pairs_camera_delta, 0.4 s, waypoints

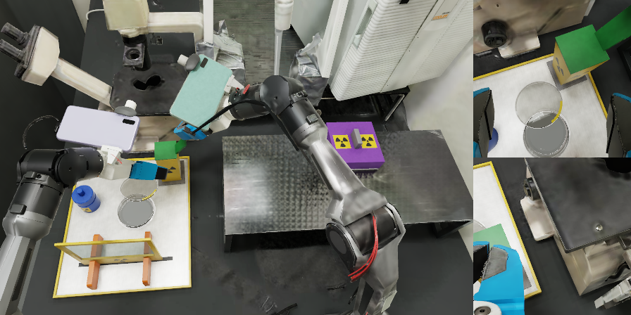R -136 -63 789, -69 13 71, 36 -79 49, 0. L -238 23 808, 12 -1 99, 97 22 -12, 124. Camera 856, 6 -51 -86

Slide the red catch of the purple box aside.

R: position x=+41 y=-12 z=-8 rotation rx=-2.2 ry=+4.9 rz=+4.8 | L: position x=-24 y=+30 z=+47 rotation rx=-8.7 ry=-0.4 rz=+0.0 grip=+1
